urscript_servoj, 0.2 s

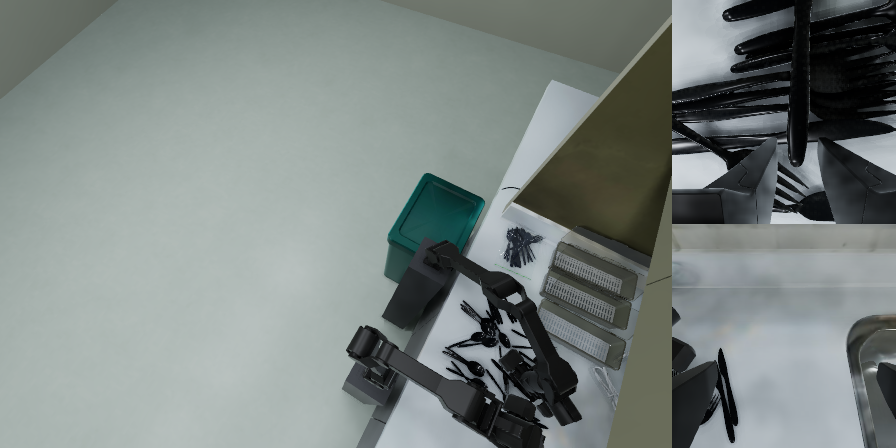R joints -1 70 75 -44 0 0, 353 -229 283, 78 -1 -63, -1 -100 0, 85. L joints -34 136 119 -73 -4 -100, 391 -25 39, 5 6 -100, 91 -41 2, 21. Camera -63 -363 1263, -23 37 -90, 85 52 0
servoj([-0.0105, 1.2155, 1.3007, -0.7669, 0.0026, -0.0058]) # right
rq_move(2) # right
servoj([-0.5918, 2.3661, 2.0853, -1.2770, -0.0775, -1.7367]) # left
rq_move(192) # left

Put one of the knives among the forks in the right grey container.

servoj([-0.5922, 2.3620, 2.0375, -1.2249, -0.0812, -1.7381]) # left
rq_move(189) # left
